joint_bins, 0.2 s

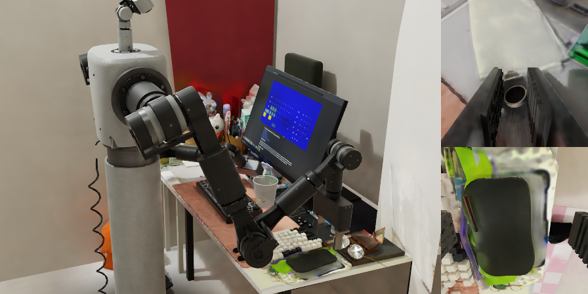R joints -70 74 101 -107 14 129 -7, 479 -438 95, 0 1 -100, 0 -100 -1, 80. L joints -99 -99 147 -85 45 101 -90, 546 238 17, 57 47 -67, 64 -77 0, 16. Camera -336 -1593 884, 35 87 -34, 93 -38 0

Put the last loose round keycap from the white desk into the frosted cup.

128 128 128 128 128 128 128 255 127 128 128 128 128 128 128 33
